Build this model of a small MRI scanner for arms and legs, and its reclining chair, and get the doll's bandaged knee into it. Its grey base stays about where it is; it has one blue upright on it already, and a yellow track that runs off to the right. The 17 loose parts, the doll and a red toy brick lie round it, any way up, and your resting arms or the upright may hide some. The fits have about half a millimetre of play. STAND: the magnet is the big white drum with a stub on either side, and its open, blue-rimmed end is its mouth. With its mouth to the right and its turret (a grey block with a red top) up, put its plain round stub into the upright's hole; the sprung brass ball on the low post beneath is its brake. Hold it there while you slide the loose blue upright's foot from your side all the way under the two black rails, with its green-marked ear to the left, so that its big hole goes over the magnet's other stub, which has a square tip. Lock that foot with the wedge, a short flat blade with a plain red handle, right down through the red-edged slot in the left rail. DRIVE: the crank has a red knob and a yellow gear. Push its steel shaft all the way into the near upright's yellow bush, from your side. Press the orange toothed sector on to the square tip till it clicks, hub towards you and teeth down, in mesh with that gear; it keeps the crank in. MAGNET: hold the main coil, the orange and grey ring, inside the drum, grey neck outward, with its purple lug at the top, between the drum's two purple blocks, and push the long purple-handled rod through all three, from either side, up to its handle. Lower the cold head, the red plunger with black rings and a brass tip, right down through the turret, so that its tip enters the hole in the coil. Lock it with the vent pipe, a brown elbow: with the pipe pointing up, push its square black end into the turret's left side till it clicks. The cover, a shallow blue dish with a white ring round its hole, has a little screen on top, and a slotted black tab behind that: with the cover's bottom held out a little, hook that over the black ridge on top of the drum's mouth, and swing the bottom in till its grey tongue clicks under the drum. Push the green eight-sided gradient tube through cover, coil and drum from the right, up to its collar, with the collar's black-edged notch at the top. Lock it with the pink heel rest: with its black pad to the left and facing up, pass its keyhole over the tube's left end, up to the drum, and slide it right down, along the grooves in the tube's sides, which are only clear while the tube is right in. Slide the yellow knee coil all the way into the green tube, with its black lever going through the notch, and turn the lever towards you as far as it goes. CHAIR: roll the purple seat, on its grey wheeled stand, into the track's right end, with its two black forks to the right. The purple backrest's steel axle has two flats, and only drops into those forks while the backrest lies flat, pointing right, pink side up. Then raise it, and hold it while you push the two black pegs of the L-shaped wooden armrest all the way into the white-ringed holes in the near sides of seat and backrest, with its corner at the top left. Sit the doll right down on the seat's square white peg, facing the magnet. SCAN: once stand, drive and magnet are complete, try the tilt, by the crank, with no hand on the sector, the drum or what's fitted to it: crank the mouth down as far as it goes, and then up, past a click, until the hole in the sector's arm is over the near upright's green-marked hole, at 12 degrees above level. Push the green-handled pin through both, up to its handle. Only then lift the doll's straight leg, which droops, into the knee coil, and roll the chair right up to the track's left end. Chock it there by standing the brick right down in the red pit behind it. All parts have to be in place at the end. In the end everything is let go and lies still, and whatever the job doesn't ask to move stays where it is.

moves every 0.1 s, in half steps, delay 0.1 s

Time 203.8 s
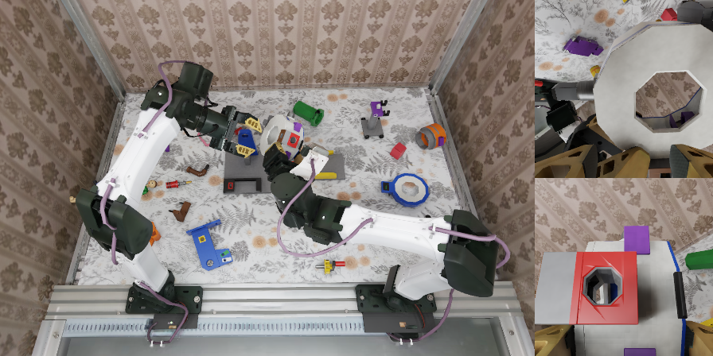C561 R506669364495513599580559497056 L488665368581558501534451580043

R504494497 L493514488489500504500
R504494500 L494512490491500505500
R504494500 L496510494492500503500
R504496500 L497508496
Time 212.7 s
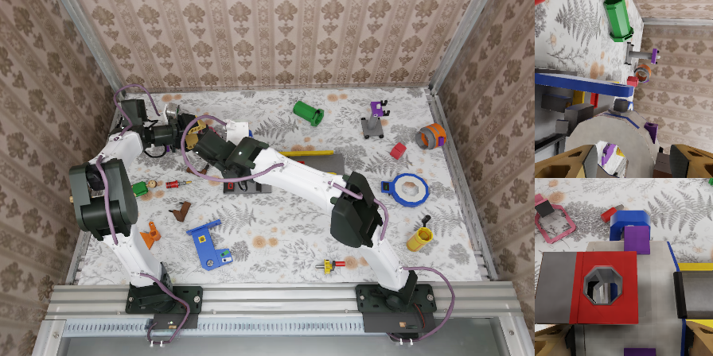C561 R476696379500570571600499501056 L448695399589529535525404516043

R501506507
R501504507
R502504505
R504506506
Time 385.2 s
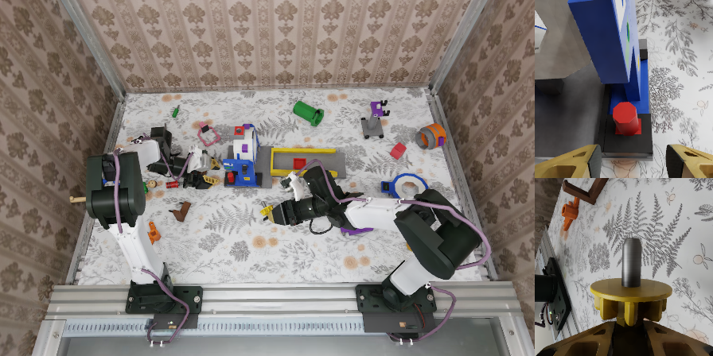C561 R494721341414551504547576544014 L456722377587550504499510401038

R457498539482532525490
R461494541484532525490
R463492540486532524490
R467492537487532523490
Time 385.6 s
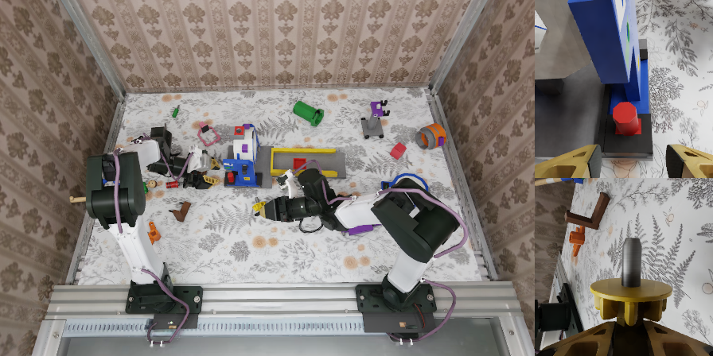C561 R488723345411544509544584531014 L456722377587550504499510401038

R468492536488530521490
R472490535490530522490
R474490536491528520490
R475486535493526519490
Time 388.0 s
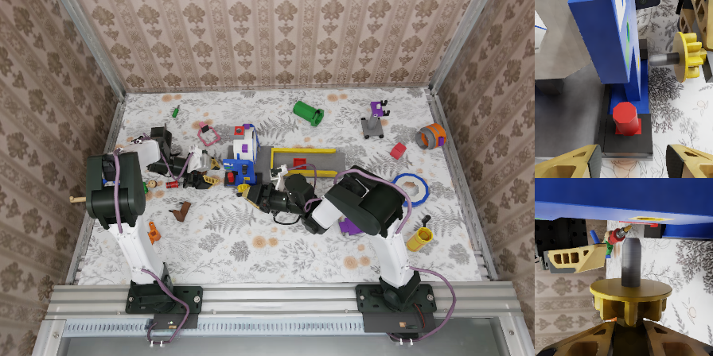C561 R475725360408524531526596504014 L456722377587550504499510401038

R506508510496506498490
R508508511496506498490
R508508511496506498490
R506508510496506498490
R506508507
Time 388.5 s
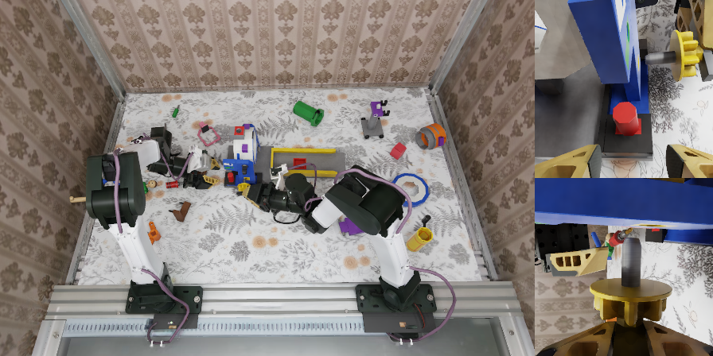C561 R475725361408524531526596504014 L456722377587550504499510401038

R503506504
R503504504
R503502504
hold
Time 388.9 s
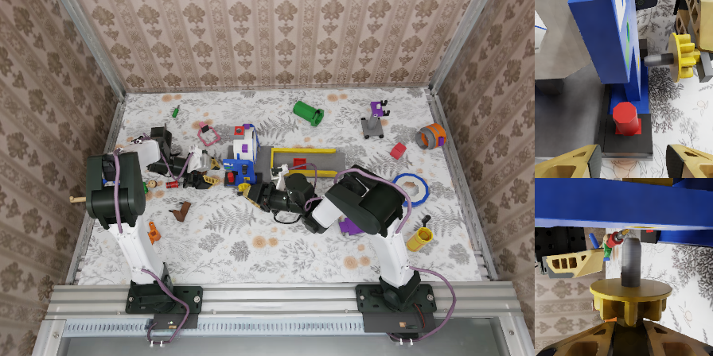C561 R475726361408525532527596502014 L456722377587550504499510401038

hold
hold
hold
hold
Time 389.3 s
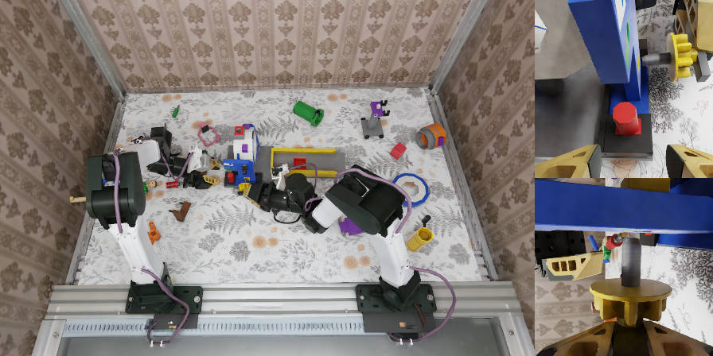C561 R475726362409525532527596502014 L456722377587550504499510401038

hold
R497502496
R496502494500502500490
R496504494502504501490
R496504494502506501490
R496504494
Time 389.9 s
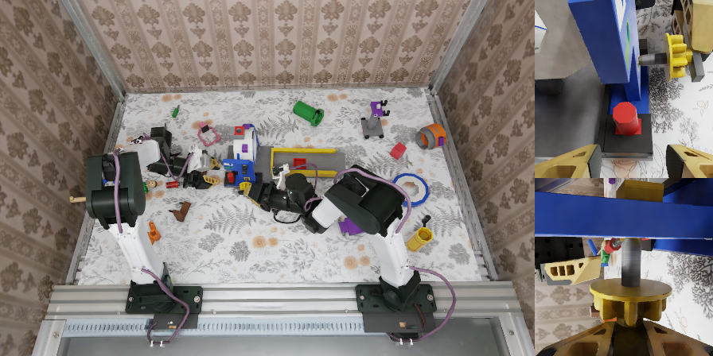C561 R476726363410526535527596501014 L456722377587550504499510401038

R495498491503504504490
R495498491
R497498492503504504490
R497498492
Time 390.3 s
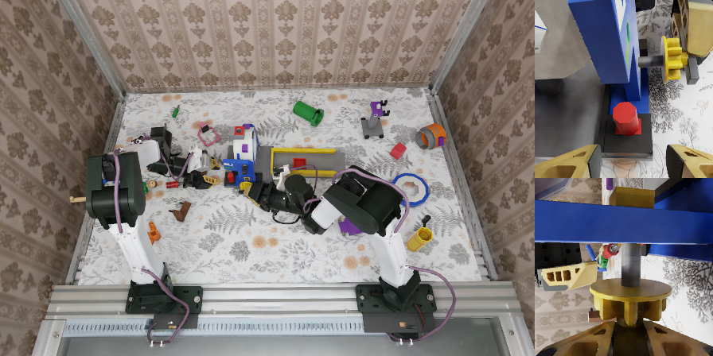C561 R476727363411525537527596500014 L456722377587550504499510401038

R498498490
R500498491
R501500494
hold
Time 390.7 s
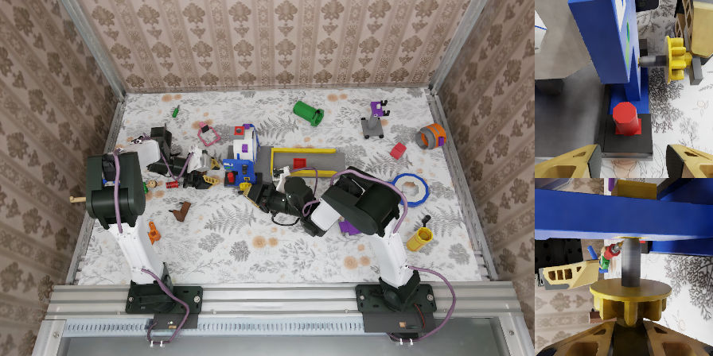C561 R476727362411524538526596501014 L456722377587550504499510401038

hold
hold
hold
R499502502
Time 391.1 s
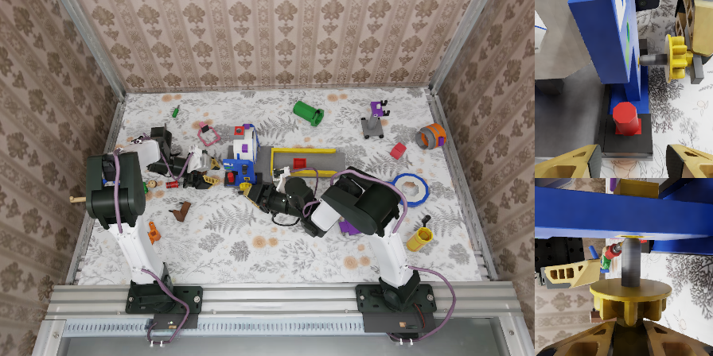C561 R476727362411524539526597501014 L456722377587550504499510401038

R500500504
R499500506
R500500509
R499500511
R498498513
R498496510
R498496510
R498496510
R498496510
R498494510
R498494510
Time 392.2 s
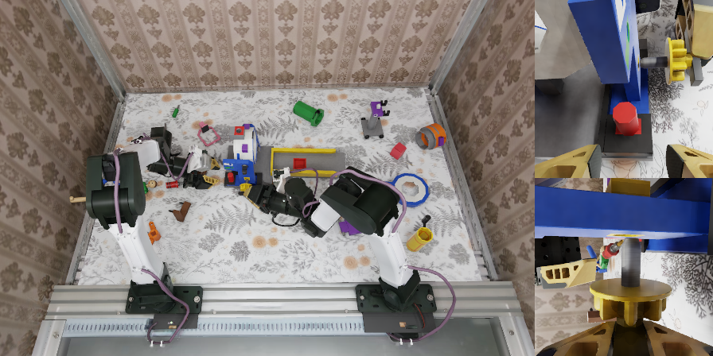C561 R476727362411524538526596501014 L456722377587550504499510401038

R498496510
R498498504
hold
hold
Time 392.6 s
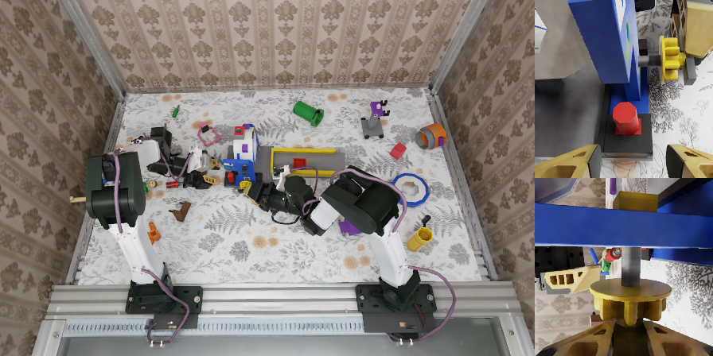C561 R476727364411524539526597501014 L456722377587550504499510401038

hold
hold
hold
hold
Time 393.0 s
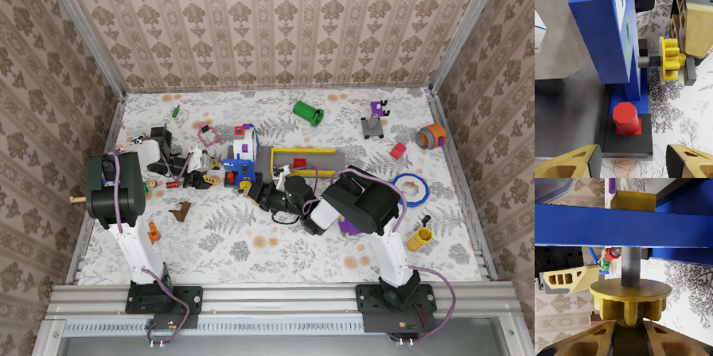C561 R475727364411524538526597501014 L456722377587550504499510401038

R500500509
R501500516
R501500516
R502500519
R501502516
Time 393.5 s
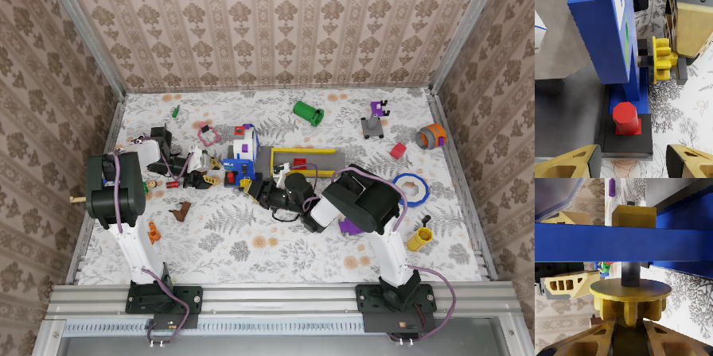C561 R476727365411524538526596500014 L456722377587550504499510401038

R501500516
R500500518501500498490
R501500516
R501502512
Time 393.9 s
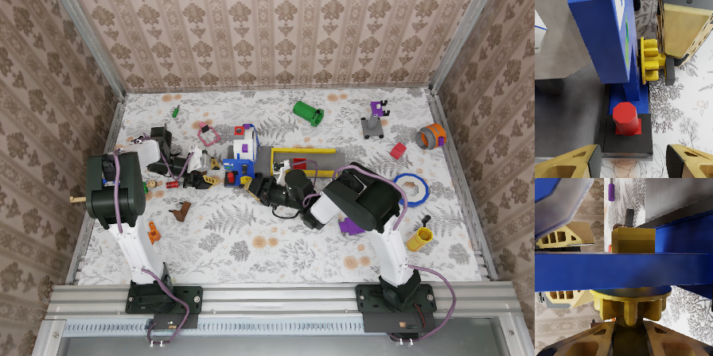C561 R476727368411525538527596500014 L456722377587550504499510401038

R501502507
hold
hold
hold
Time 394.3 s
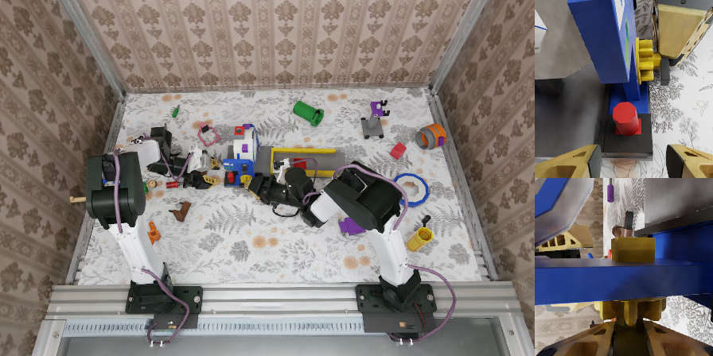C561 R476727369411525537527596500014 L456722377587550504499510401038

hold
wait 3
R501500503502502501522
R501500503502500501522
R500500500502500501517
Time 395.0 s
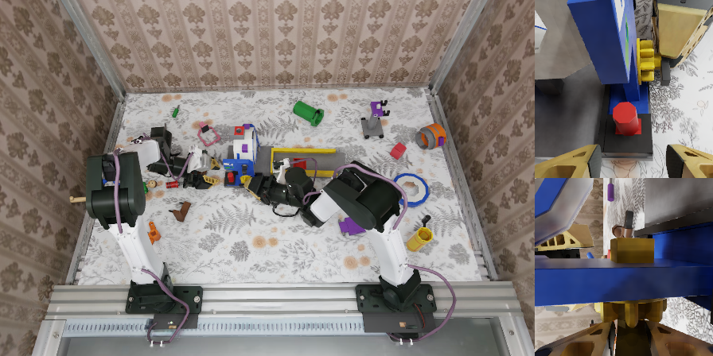C561 R476727369411525537527596501026 L456722377587550504499510401038

hold
R499496497
R499496497
R510496494
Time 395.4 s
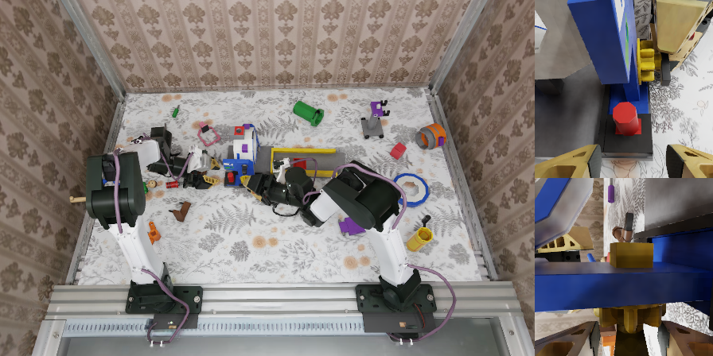C561 R476727369410524537527596501034 L456722377587550504499510401038

R521494488
R529492485
R535492481
R527480486
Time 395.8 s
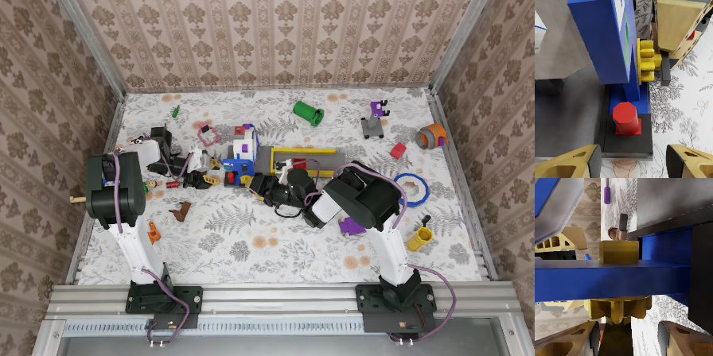C561 R478728369411525538528596500034 L456722377587550504499510401038

R521474483
R519472483
R520472481
R522470482
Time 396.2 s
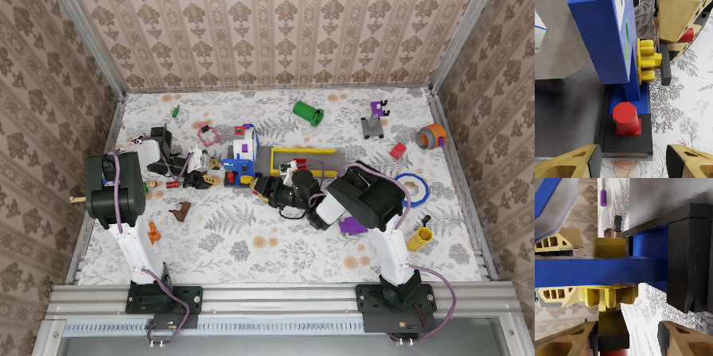C561 R481729368412526539528596500034 L456722377587550504499510401038

R519468483
R517470484503496504500
R510470485503496504500
R507472486503496504500
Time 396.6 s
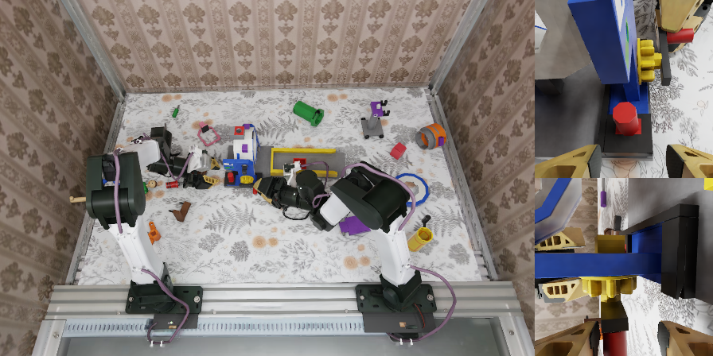C561 R484728367412527539529596499034 L456722377587550504499510401038

R504474486503496504500
R504476486503496504500
R504476486503496504500
R504476486
R502478490
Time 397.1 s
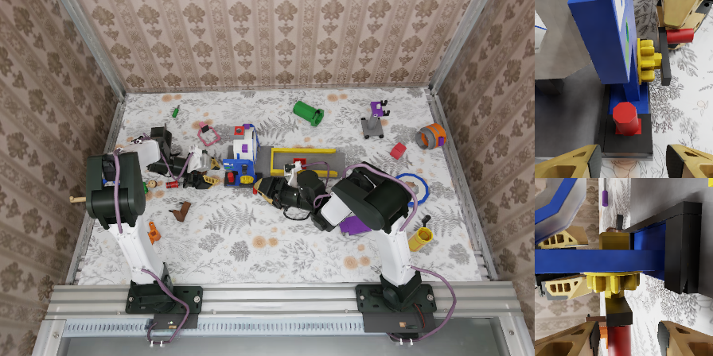C561 R484727367412526539528596500034 L456722377587550504499510401038

R501486494
R500498496
R501504498
hold
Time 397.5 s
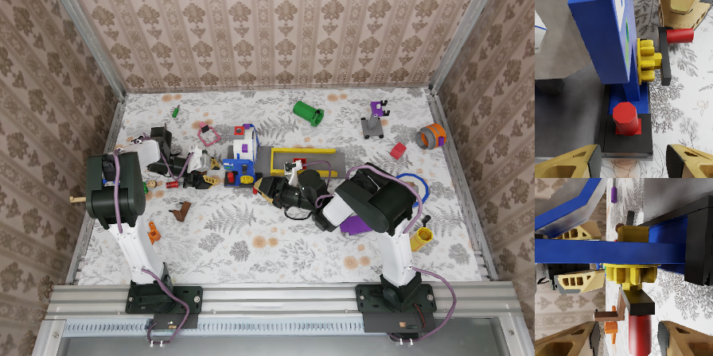C561 R484724366411524538527596502034 L456722377587550504499510401038

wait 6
L492490494495492506500
L485480486490488511500
L472466476484478519500
L463458471479472525500
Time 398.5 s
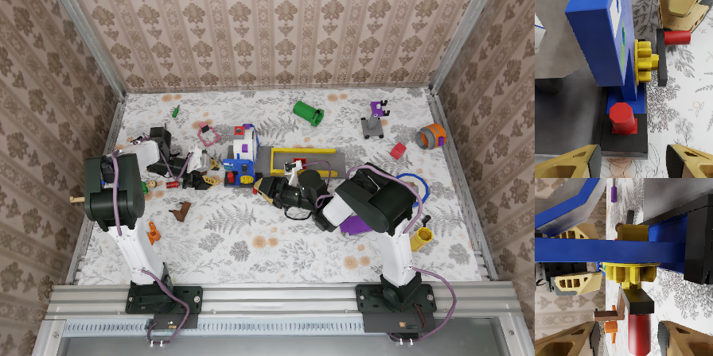C561 R484724366411524538527596502034 L455720376585552506501509400038

L454462462470466530507
L449472458463462531507
L448486451458460533507
L445494447455458534500
